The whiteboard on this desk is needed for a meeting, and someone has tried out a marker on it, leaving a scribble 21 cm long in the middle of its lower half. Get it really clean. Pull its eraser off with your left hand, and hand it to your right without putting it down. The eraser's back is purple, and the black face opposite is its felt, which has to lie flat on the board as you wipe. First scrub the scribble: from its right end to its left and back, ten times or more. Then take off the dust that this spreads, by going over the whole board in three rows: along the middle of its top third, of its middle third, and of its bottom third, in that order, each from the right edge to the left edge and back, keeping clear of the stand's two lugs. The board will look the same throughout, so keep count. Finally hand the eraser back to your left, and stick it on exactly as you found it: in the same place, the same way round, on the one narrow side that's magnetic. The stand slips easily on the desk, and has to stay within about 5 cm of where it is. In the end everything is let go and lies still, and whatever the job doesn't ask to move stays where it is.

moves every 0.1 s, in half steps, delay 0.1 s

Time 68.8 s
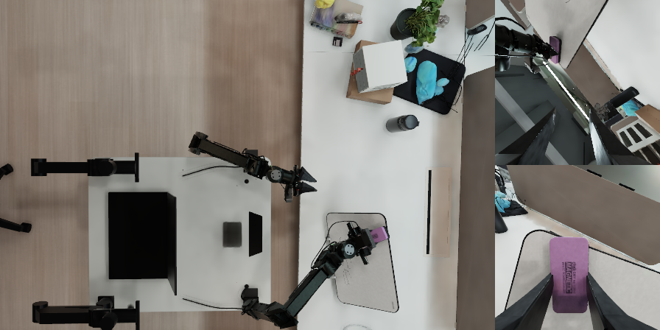C592 R623944164590536524534474410048 L568944211595511472510577563050

R490506570500500502490
R490504568
R498502506500502500490
R502502448500502500490
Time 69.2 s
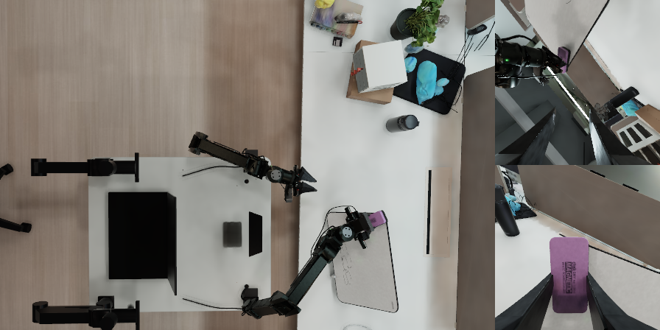C592 R621946177589538526537474411048 L568944211595511472510577563050

R510492416502502498490
R516488410
R512490420
R508490426
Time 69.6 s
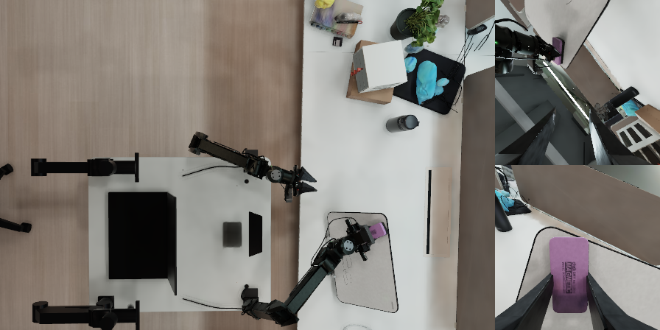C592 R623946162589538525536475410048 L568944211595511472510577563050

R508492426
R510490424
R510490424
R508490424
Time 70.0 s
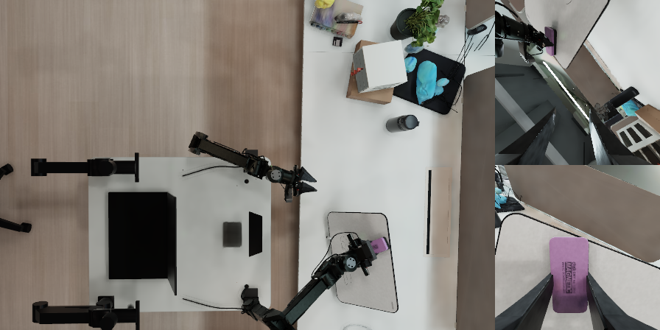C592 R625946146589538525536475410048 L568944211595511472510577563050

R508492426
R508492428
R508492428
R508492426
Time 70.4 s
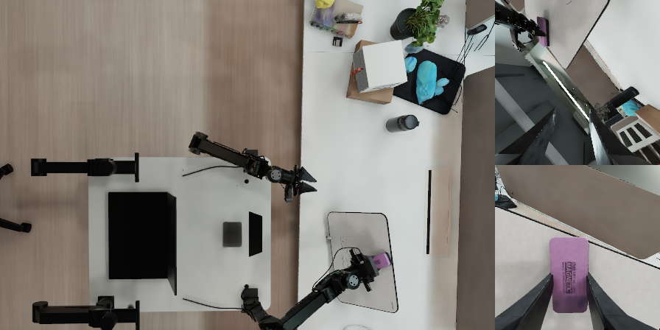C592 R627946133589538525536475410048 L568944211595511472510577563050

R508492426500498498490
R508494426
R506494428
R506496428
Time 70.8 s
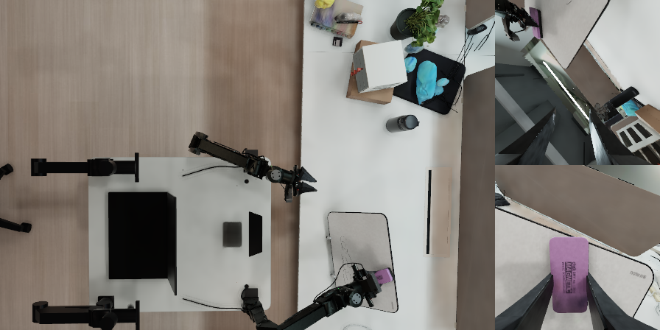C592 R629945118589538526536476410048 L568944211595511472510577563050

R506496428
R508496428
R508496428
R510496426
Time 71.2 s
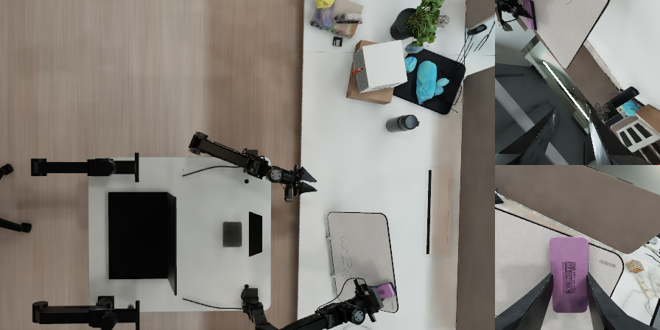C592 R631945104589538526536476410048 L568944211595511472510577563050

R512496426
R514498428
R510498456498500498490
R502500482498502500490
